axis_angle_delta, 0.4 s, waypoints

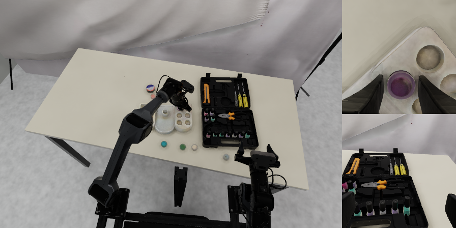R 175 -314 188, 96 -19 -23, -19 -98 2, 100. L 453 -18 59, 13 -13 -98, -70 -71 0, 37. Camera -132 15 962, 51 1 -86, 0 -100 -2

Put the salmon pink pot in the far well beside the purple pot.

right position: 0.0 0.0 0.0
left position: 0.1 0.1 1.0; rotation: -0.61 -0.79 0.06 0.8; gripper: 3.3
